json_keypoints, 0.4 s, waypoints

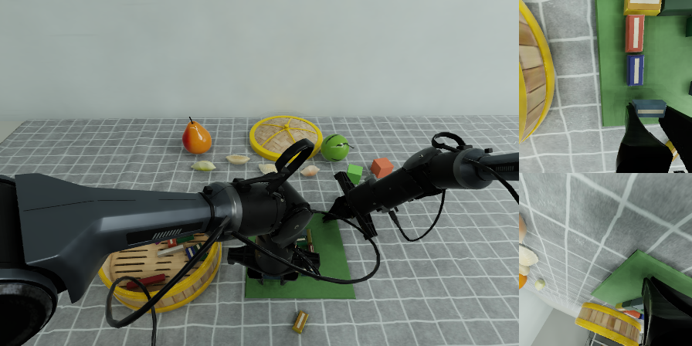R 382 -130 19, 10 60 -79, -89 -30 -34, 0. L 246 0 32, 8 -1 -100, -8 -100 0, 30. Camera 4 27 507, 73 -1 -68, -1 -100 0
{"right": {"points": [370.2, -202.2, 114.4, 390.9, -127.0, 22.7, 373.1, -133.0, 15.9]}, "left": {"points": [235.9, 1.2, 151.6, 243.6, -24.7, 32.0, 247.5, 25.6, 32.0]}}

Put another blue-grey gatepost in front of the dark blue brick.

{"right": {"points": [369.8, -202.3, 113.0, 390.0, -127.7, 20.7, 372.2, -133.8, 14.0]}, "left": {"points": [242.7, -0.3, 156.3, 252.8, -21.7, 36.5, 254.0, 23.2, 37.0]}}
